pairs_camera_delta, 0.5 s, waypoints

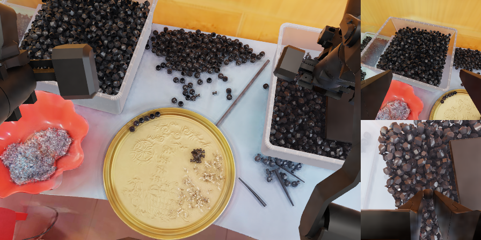R 285 -72 614, 10 14 99, 91 38 -15, 11. L -197 -87 396, -4 -49 87, 100 -4 3, 86. Camera 657, 0 -34 -94

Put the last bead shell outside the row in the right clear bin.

R: position x=+20 y=+13 z=+27 rotation rx=-3.0 ry=-1.1 rz=+2.5 grip=-4 | L: position x=+0 y=+0 z=+0
